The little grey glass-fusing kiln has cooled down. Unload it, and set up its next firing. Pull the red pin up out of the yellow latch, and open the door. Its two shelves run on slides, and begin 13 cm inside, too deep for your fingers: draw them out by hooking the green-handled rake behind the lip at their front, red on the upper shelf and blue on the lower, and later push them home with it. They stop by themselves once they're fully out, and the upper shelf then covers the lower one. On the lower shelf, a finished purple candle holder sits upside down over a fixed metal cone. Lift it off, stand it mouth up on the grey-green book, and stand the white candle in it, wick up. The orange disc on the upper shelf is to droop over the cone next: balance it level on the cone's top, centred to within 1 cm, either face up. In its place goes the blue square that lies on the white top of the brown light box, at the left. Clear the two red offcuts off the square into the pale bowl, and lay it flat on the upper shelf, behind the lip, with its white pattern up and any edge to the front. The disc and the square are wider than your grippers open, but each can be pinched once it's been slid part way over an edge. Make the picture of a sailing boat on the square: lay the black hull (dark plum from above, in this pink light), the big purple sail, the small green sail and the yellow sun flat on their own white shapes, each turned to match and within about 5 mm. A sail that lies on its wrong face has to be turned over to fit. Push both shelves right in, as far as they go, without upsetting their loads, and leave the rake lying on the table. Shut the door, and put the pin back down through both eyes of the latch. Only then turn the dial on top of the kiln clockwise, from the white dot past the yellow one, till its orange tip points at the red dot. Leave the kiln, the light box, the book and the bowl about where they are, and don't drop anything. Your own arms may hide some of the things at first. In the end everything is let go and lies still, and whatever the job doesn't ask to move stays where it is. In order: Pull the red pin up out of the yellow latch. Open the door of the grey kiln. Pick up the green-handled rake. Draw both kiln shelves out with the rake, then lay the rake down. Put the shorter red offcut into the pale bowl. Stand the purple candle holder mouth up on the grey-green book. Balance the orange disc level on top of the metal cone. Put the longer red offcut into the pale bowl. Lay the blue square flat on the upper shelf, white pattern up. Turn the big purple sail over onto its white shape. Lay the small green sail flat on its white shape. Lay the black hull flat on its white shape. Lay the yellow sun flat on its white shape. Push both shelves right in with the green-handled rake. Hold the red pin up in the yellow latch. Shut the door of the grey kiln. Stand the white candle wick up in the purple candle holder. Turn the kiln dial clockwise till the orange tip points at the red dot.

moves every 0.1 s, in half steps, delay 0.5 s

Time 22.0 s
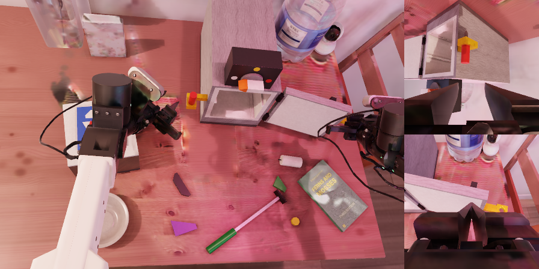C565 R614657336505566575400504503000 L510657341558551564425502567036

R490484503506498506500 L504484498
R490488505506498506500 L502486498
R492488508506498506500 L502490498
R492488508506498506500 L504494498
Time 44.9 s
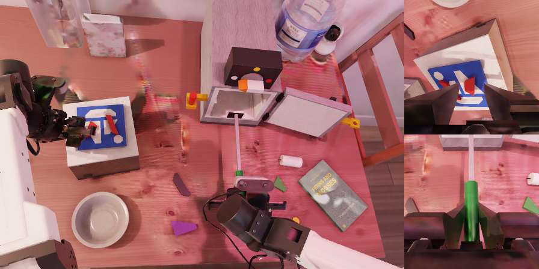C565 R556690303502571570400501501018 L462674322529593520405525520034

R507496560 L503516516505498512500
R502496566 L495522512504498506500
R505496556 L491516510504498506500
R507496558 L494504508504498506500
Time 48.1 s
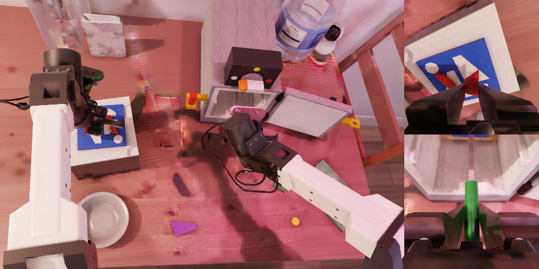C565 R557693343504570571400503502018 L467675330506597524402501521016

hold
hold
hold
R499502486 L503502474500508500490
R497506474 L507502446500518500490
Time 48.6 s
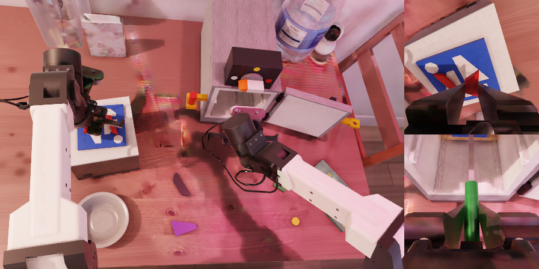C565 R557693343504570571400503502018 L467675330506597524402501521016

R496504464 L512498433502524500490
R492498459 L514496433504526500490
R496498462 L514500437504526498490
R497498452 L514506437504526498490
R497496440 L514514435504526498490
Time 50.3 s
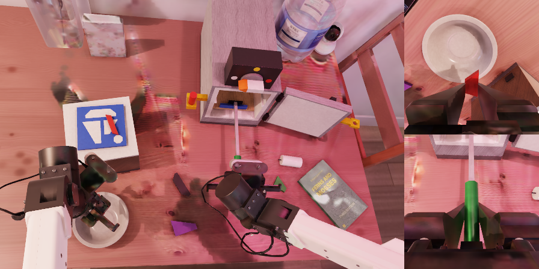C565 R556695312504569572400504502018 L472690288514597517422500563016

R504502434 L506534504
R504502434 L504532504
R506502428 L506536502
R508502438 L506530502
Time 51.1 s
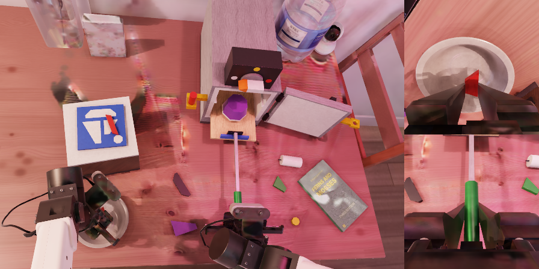C565 R555695288503569572400503502018 L473705285515597517426500567017

R508500460 L506498500502500498514
R508500462 L506498500500500498508
R509500476 L506498500500500498505
R509500488 L504498500
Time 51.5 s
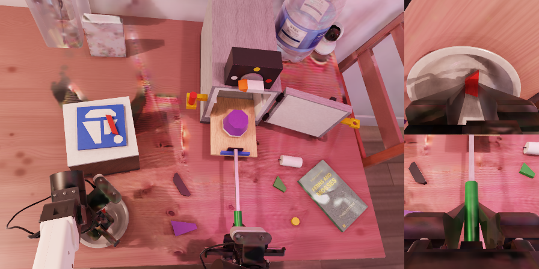C565 R555695279503569572400503502018 L473710285515597518426500567017

R510500497 L504498500
R510500497 L504498500
R510500505 L504476500
R509498511 L504456500
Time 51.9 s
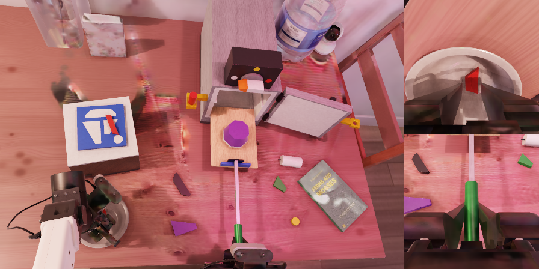C565 R554695270503569572400502502018 L473711285515597518426499567025

R509498515 L504434498
R509498519 L504426494
R509498513 L504446492
R508500504 L505456490
R508500500 L504454492
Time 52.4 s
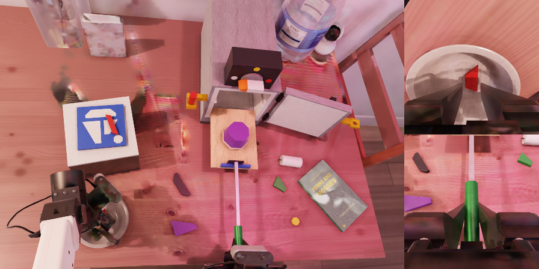C565 R554695270503569572400502502018 L473708286515597518426499567024

R508476500 L504464496
R510454501 L504486494
R519458477 L504498494
R528480458498502494490 L504498496
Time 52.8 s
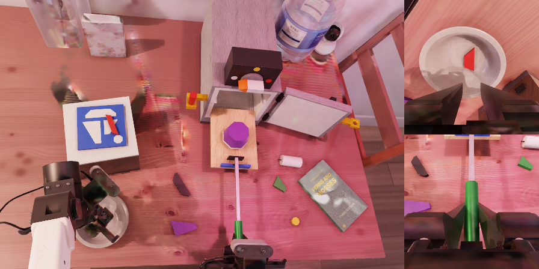C565 R555694273503569572400502502018 L473697286515597519426499567024

R531492452498502494490 L504498498
R526494465 L504498498
R525494475 L504498498
R523496479 L504498496
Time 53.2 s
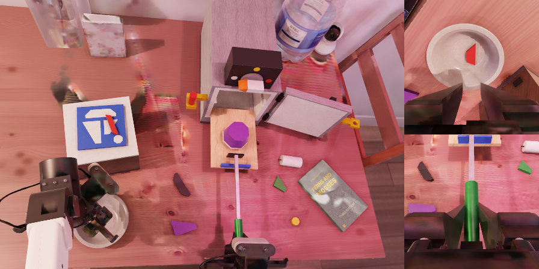C565 R554689273502569572400500502018 L473692286515597518426499567024

R521496483 L504498496
R519496485 L502498498
R519496487
R519496487 L504498498
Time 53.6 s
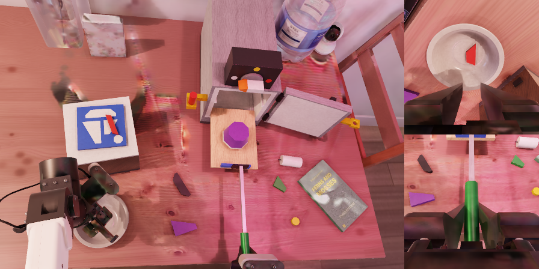C565 R556687265502570571400501501018 L473692286515597518426499567024

R519496489 L504498498
R519496491
R516496499
R516496503502502494490
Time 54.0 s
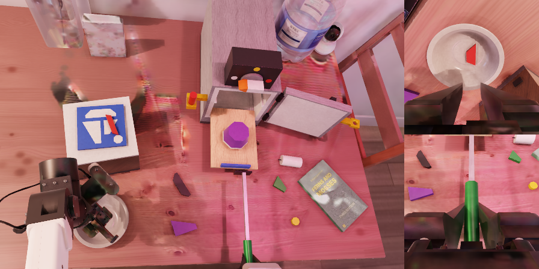C565 R558687261502570571400501501018 L473692286515597518426499567024

R514496503
R514494503
R514496503
R514496503
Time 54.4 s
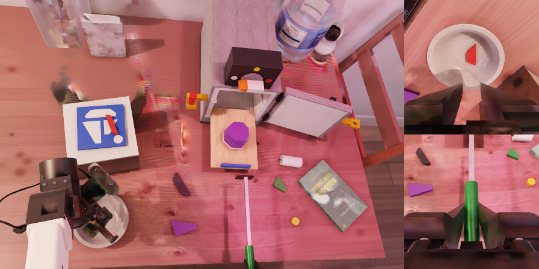C565 R558687259502570571400501501018 L473692285515597518426499567024

R512496503
R514496503
R514496503
R514498503
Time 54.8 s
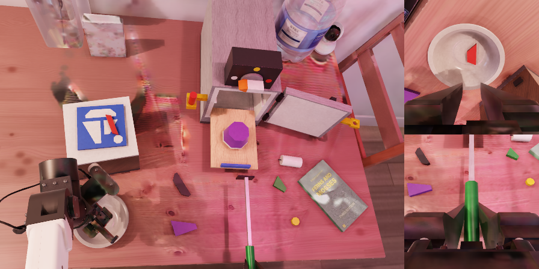C565 R559687258502570571400501502018 L473692285516597518426499567024

R514498503
R512496503
R512496503
R512496503
R514498503
R514496503
R512496503 L525496515504500496540
R512496503 L548492529508500492540
R512496503 L566488542511502491540
R512496503 L566486546511502491523
R514498503 L563486548511500491511
R510498503 L564486546513500489500
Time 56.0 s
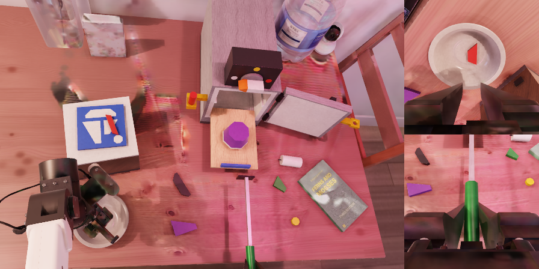C565 R559687258502570571400501502018 L474692285516597518426500567031

R506498502 L566486546513500489500
R506498502 L567486548513500491500
R506496502 L567486548513500491500
R504498502 L565484548513500491500
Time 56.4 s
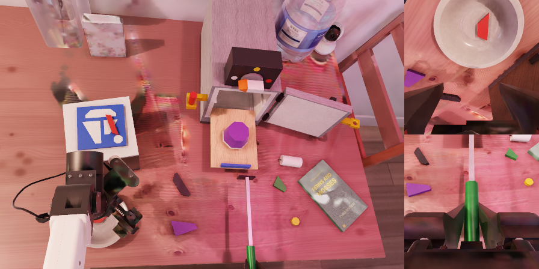C565 R559687258503570571400502502018 L486690292522595522427501568078

R504498502 L565484548513500491500
R504498502 L567484550513500491500
R504498502 L567484550513500489500
R504498502 L565484550513500489500
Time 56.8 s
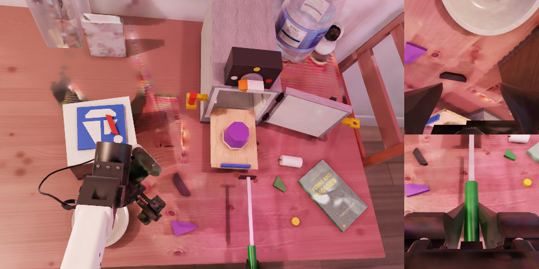C565 R560687259503570571400503502018 L498688299528592528428501569079

R504498502 L567484548513500489500
L567484548513502491500
L567484548513502491500
L567484550513500491500
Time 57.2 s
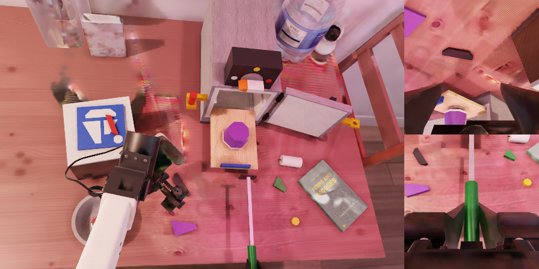C565 R560687259503570571400503502018 L511686307534588534429501570079

L567484550513500491500
L565484550513500491500
L561486548513500491500
L556488543512498493500
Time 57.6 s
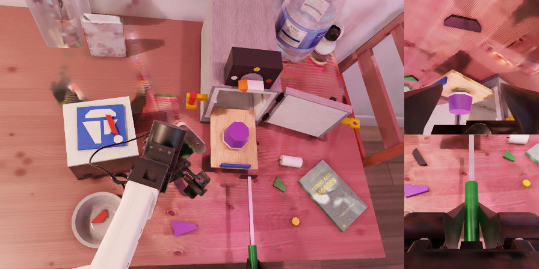C565 R560687259504570572400503502018 L523683314540583538430501571079

L546488537512498495500
L536490532510498497500
L524492527508498496500
L521494525506498498500
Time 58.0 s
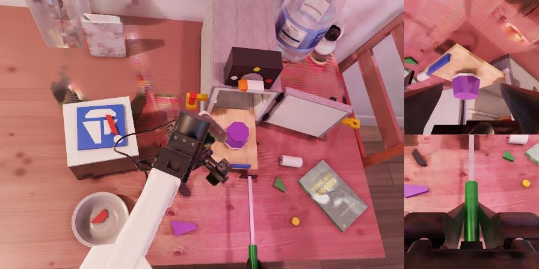C565 R560687259504569572400503502018 L536681322546578542431502573079

L519496523506498498500
L517496519506498498500
L515498517506498498500
L515496519506498498500
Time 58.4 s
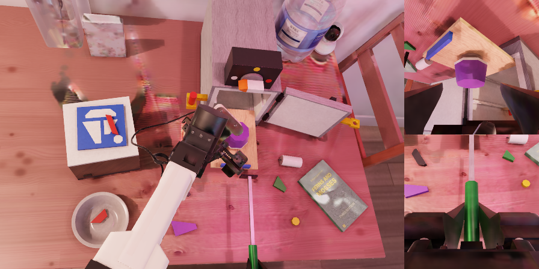C565 R560687259504569572400503502018 L545679327550574545432501573079

L515494519506498500500
L513496519506498500500
L507498514506498500500
L503500512
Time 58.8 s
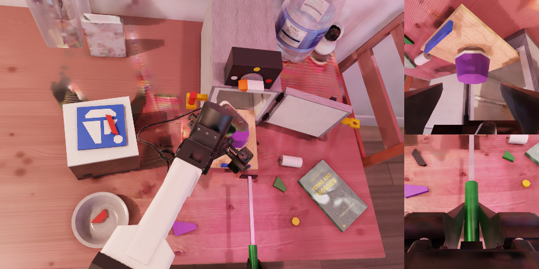C565 R560687259504569572400503502018 L548679329551572546432502573079

L501500510
L499500510
L499500510
L499502510
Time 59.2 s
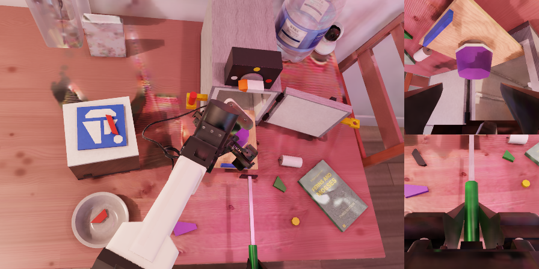C565 R560687259504569572400503502018 L550678331552571547432501574079

L499502510
L499500510
L499500510
L499502510
L499500510
L499502510
L499502510
L499500510
L507518516
L515536523
L518546527
L518542527
L514532527
L515526525506498500500
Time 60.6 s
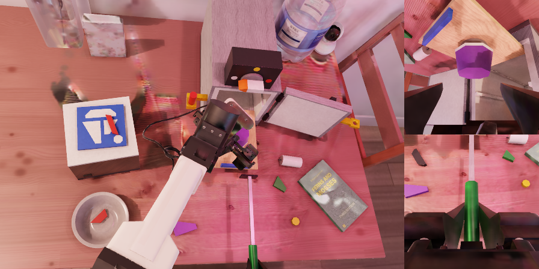C565 R560687259504569572400503502018 L551678331553571547432501574079

L509514519506498500500
L503504512
L501498510504496500492
L499500510504496502492
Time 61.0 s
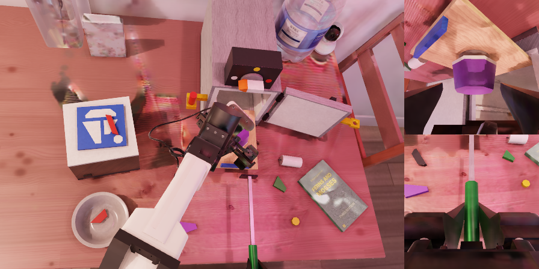C565 R560687259504569572400503502018 L554687334552571547432502574079

L499500510504498502484
L499500510504498502484
L500500508504498502484
L500502508504498502484
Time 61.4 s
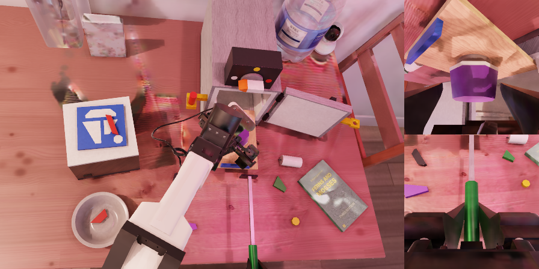C565 R560687259504569572400503502018 L555689335553571547432501574078

L500502508504498502484
L500502508504498502492
L500502508504498502492
L500482508504498502492
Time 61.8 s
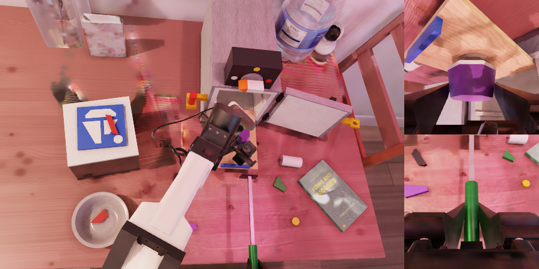C565 R560687259504569572400503502018 L555689336552571548432501573059

L500464506
L500448502
L500442500
L485444483
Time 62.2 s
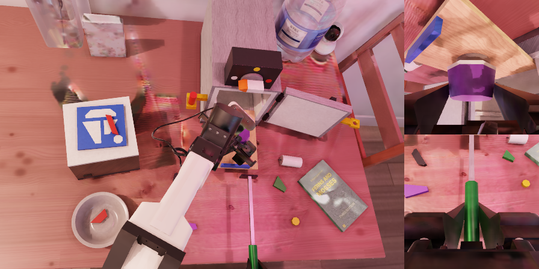C565 R560687259504569572400503502018 L555689336552571548432501573059

L468448464
L470464468
L481480483
L489492489
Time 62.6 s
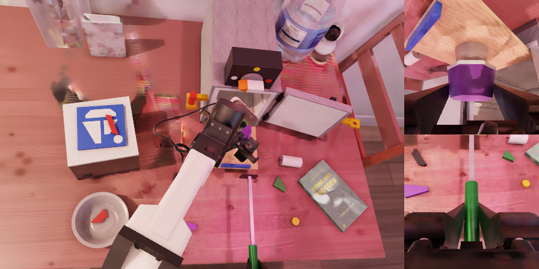C565 R560687259504569572400503502018 L555683336551571549431500573059

L491492487
L491488489
L491488489
L494490492
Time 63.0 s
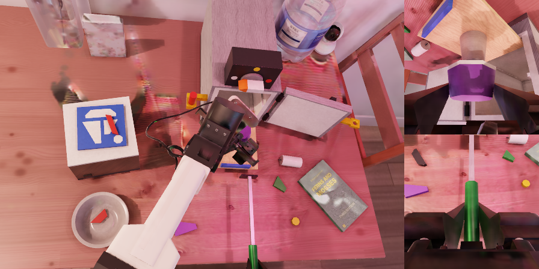C565 R560687259504569572400503502018 L551675331551570549431499572059

L498492496
L500494500
L500494500
L500494500
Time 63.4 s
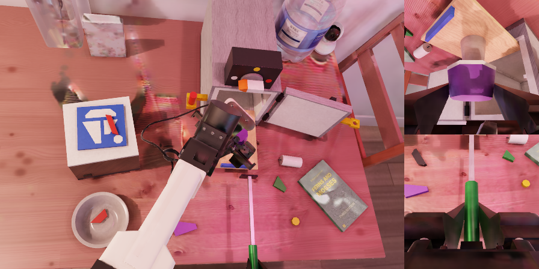C565 R560687259504569572400503502018 L549674329551571549431499572059

L500494500
L500494500
L500494500
L500496500
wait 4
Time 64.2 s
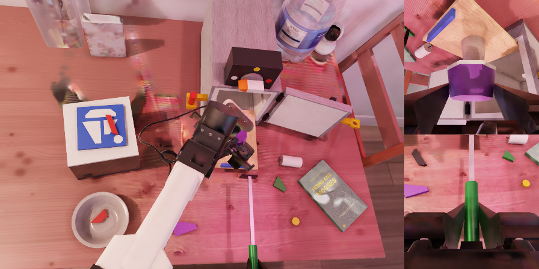C565 R560687259504569572400503502018 L548673328551571549431499572059

hold
R499490524 L489496489492500494490
R495480550 L475492477485498489490
R490472566 L464490466477498487490
R486470567 L462492462473498486490
R488474563 L466496460473498486490
R486474563 L466496458473496484490
R484474565 L464494458473496484490
R484476563 L466492460475498485490
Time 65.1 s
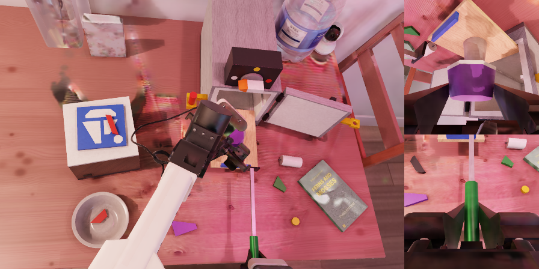C565 R560684265505569572400503504018 L545672326554571546431506573059

R484478563498494500490 L464492458473498484490
R482476565498494502490 L463492454471498484490
R483478559 L466492456473498484490
R483480553 L463490452469498482490
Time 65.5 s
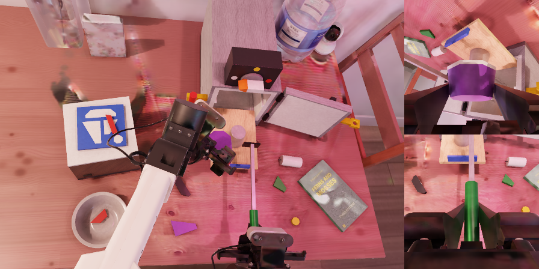C565 R559679278506569572400504505018 L538670319560572536431523569058

R483484549496494502490 L453488445465498480490
R486490529 L468492458475500487490
R487498509 L470490456477502487490
R486502499 L469488454475502483490
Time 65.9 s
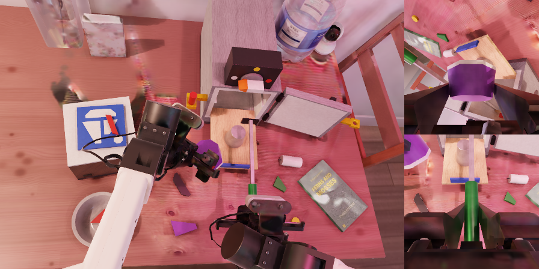C565 R558673291506569572400504505018 L530668313566570527433539563058

R486502497 L468488462477500485490
R488502497 L476488467481500487490
R488502497 L480488467483502489490
R488502497 L480490469481500489490
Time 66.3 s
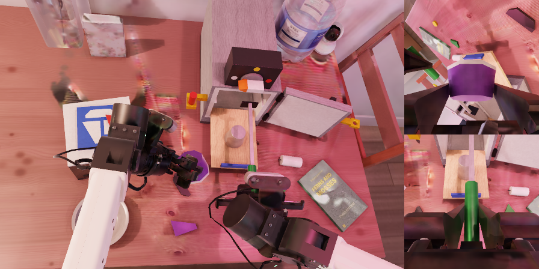C565 R558670299506569572400505504018 L523666305572567516436556553058

R488502497 L486492473485500489490
R488502497 L489492479486502491490
R488502497 L491494481488502491490
R490502499 L493494482490502493490
